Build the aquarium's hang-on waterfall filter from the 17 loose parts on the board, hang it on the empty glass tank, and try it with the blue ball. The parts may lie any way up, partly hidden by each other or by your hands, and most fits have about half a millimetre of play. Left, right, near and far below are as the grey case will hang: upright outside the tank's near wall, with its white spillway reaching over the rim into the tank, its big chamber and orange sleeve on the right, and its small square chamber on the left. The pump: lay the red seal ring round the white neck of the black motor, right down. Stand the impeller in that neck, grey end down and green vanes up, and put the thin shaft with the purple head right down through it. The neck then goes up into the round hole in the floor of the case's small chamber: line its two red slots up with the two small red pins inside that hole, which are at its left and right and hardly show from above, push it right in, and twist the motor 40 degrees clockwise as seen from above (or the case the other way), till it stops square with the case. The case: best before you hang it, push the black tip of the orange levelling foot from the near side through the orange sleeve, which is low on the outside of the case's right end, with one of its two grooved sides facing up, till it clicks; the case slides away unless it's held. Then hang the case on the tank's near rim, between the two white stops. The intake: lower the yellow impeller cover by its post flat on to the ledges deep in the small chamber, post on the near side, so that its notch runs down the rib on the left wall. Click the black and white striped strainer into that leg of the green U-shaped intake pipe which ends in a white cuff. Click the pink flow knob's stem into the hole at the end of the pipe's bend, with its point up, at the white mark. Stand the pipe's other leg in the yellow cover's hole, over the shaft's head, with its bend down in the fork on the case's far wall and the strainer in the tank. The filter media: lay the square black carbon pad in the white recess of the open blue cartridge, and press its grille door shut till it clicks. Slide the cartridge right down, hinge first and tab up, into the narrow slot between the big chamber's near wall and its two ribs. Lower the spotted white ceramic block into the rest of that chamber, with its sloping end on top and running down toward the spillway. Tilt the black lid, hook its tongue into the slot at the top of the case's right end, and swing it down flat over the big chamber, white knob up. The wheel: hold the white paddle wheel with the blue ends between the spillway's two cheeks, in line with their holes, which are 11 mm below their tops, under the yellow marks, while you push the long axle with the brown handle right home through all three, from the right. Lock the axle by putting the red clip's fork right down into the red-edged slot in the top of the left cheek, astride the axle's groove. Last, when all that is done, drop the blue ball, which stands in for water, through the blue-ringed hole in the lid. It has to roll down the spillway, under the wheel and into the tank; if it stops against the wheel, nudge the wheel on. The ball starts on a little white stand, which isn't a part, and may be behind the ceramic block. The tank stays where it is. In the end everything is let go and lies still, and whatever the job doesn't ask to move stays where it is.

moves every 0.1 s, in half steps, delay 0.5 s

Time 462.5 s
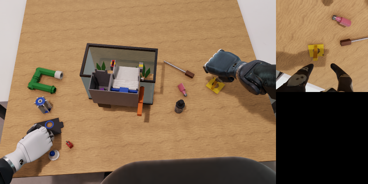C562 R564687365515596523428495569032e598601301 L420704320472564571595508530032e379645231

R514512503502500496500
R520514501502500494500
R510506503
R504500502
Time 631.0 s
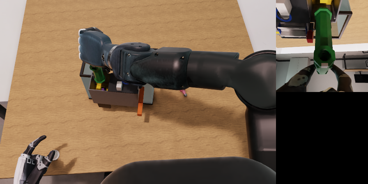C562 R473639357504569572400500506024e550587303 L440668299573468561440513579047e409681191

R504522500
R502518500
R500516500
R500518498
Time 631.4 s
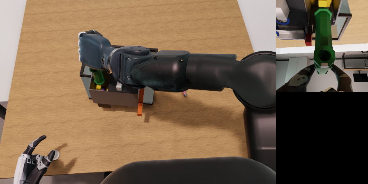C562 R472641357503568573400499505024e550589304 L440668299573468561440513579047e409681191

R500518498
R502518498e506522508
R500516496e507524510
R502522494
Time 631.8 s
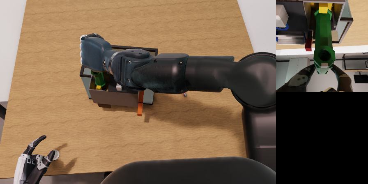C562 R472645357504569572400499506024e550591306 L440668299573468561440513579047e409681191

R504522496
R502512498
R502506500
hold
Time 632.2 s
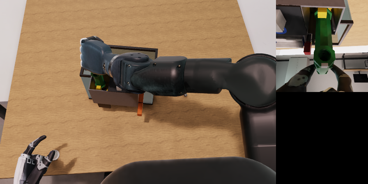C562 R472647356503568573400499505024e550594307 L440668299573468561440513579047e409681191

hold
hold
hold
hold
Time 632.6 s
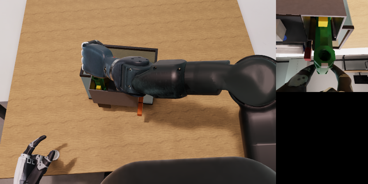C562 R472650356503569572400499505024e551596307 L440668299573468561440513579047e409681191

R502504500502502502490
R504510500
R504514498
R502514498
R502510500e507524508
R500510498e507526508
R502516498
R502516498
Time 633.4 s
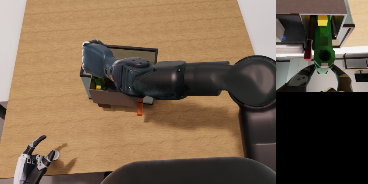C562 R473650356504568573400498507024e551597308 L440668299573468561440513579047e409681191

R500512498
R500514498e506524506
R500516498e507530508
R502524498
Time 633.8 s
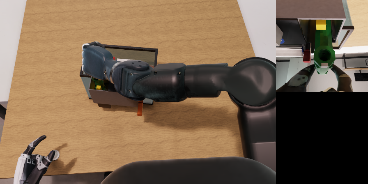C562 R472652356503568573400498507024e552600309 L440668299573468561440513579047e409681191

R504526498
R500500500500500500490
hold
hold
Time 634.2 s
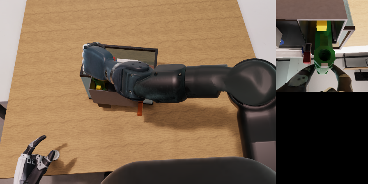C562 R472652356503567574400497507024e552602309 L440668299573468561440513579047e409681191

R500504498
R502502498
R506500498
R506500496500496498490
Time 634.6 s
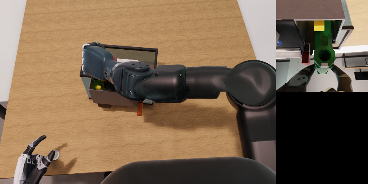C562 R472652357502567574400496507024e553604310 L440668299573468561440513579047e409681191

R506500496
R506500498e510512503
R504500498e508512502
R504504500
R504504500
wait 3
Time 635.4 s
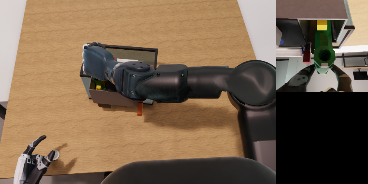C562 R472651356502566575400497505024e554605310 L440668299573468561440513579047e409681191

R506502502
R508504502
R508504502
R506504502
R504508500
R500510498e504524504
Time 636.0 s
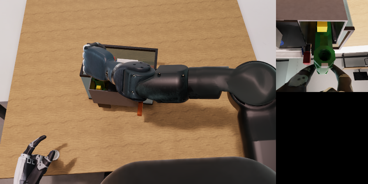C562 R472652356502567574400497506024e554605310 L440668299573468561440513579047e409681191

R500512498e504528506
R500518496
R500518496
R500500500500500500490
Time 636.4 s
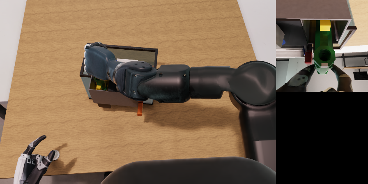C562 R473652357502566575400497506024e555606310 L440668299573468561440513579047e409681191

hold
hold
hold
R498500498498502500490
